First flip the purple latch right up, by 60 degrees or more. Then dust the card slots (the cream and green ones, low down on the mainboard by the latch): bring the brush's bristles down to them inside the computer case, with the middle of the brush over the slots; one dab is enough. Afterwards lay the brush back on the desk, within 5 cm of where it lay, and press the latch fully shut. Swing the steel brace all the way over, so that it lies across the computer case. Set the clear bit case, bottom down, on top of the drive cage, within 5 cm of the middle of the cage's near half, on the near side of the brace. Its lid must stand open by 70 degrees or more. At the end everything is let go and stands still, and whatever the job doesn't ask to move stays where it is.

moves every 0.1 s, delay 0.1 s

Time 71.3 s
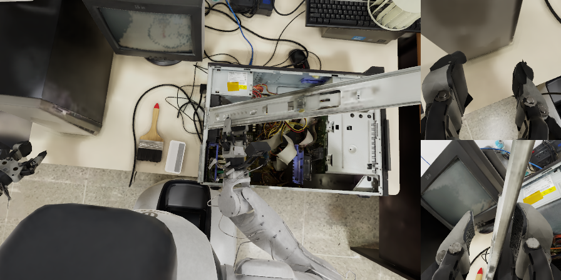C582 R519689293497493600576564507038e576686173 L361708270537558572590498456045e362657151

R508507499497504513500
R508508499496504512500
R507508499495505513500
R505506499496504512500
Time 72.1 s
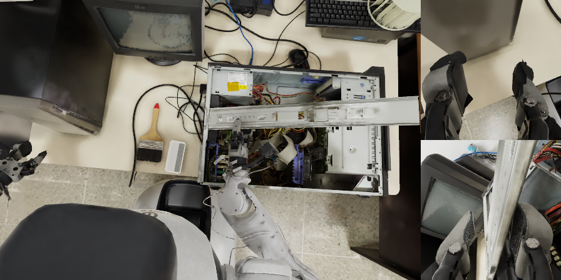C582 R526699293511509599549586487038e567691166 L361708270537558572590498456045e362657151

R504506500496506512500
R504506500497506511500
R502504500497504511500
R502505500497503510500
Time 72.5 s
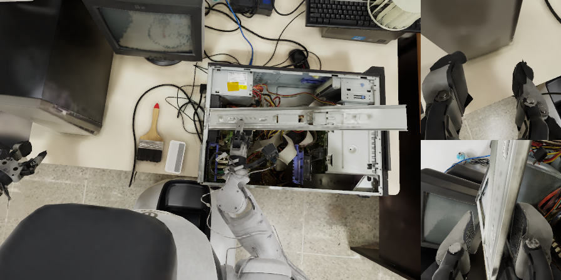C582 R528703293517517597534591478038e561694164 L361708270537558572590498456045e362657151

R502504500497503509500
R501503501498503508500
R500499501499502505500
R500499501499502505500
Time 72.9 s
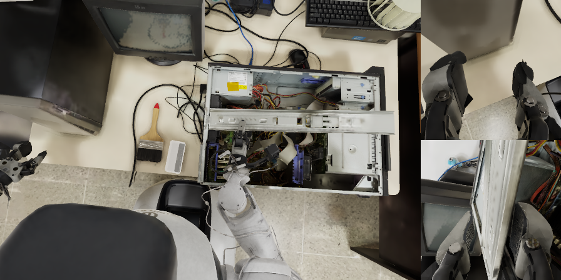C582 R529706293518525595523593471038e557695163 L361708270537558572590498456045e362657151

R500500501499502506500
R500500501499502506500
R500500501499502506500
R500499501500502505500
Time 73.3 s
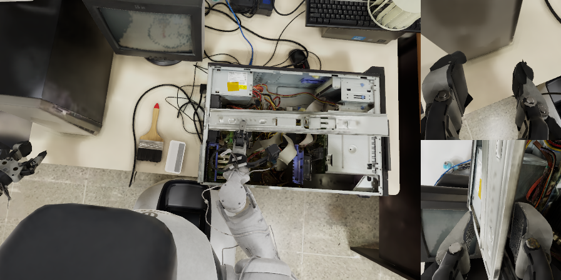C582 R529709293519529594515593468037e554696163 L361708270537558572590498456045e362657151

R500499501500502504500
R500500501499502505500
R499499501500501503500
R499497501501501503500
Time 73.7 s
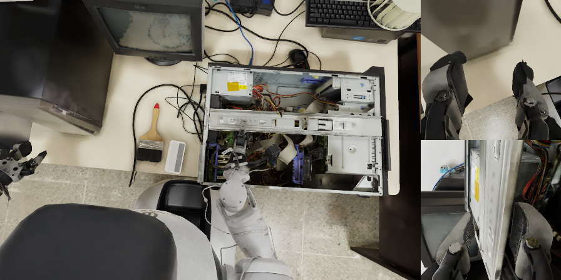C582 R530710292520533592509593465037e551697162 L361708270537558572590498456045e362657151

R500498501500502504500
R500499501499502505500
R500499501500502505500
R500501501500502504500
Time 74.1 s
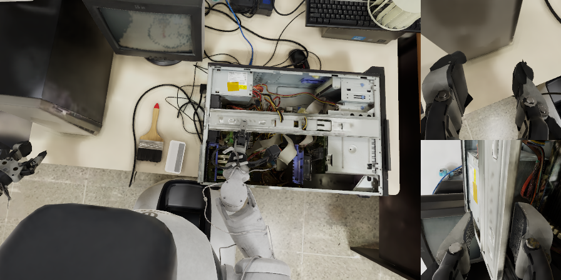C582 R530711293521535591503593463037e549698162 L361708270537558572590498456045e362657151

R500503501499502504500
R500503501498502505500
R500502501499502504500
hold
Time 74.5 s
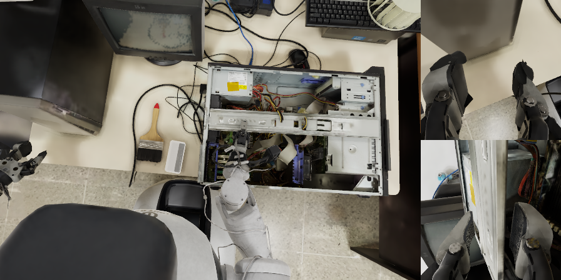C582 R530712293521538590497592462037e547699162 L361708270537558572590498456045e362657151

hold
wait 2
R498496495
R497494490
R496494487
